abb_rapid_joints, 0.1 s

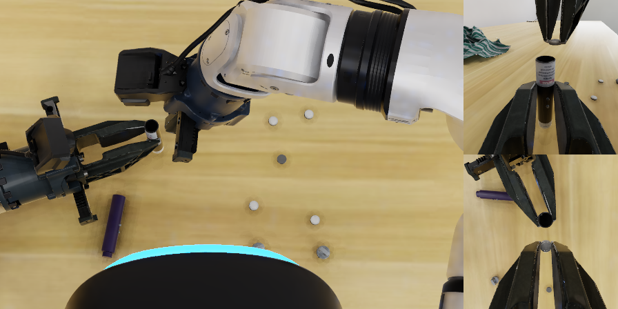R joints -88 -30 83 2 77 58 20, 258 42 108, 1 36 -93, 100 -7 -1, 8. L joints -11 36 -40 35 -46 -37 -62, 256 70 69, 33 -94 1, -94 -33 1, 12. Camera 0 1 842, 30 -1 -95, 1 -100 1
T_ROB_R: MoveAbsJ [-87.6,-30.1,83.4,1.9,77.0,57.8,19.6], vmax, fine, tool0;
T_ROB_R: g_MoveTo 7.7;
T_ROB_L: MoveAbsJ [-10.7,36.1,-39.7,35.0,-46.5,-37.2,-62.2], vmax, fine, tool0;
T_ROB_L: g_MoveTo 11.6;

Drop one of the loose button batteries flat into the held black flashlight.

T_ROB_R: MoveAbsJ [-87.5,-30.6,82.8,2.0,77.4,57.4,19.9], vmax, fine, tool0;
T_ROB_R: g_MoveTo 2.3;
T_ROB_L: MoveAbsJ [-10.6,36.2,-39.8,34.9,-46.4,-37.2,-62.2], vmax, fine, tool0;
T_ROB_L: g_MoveTo 0.0;
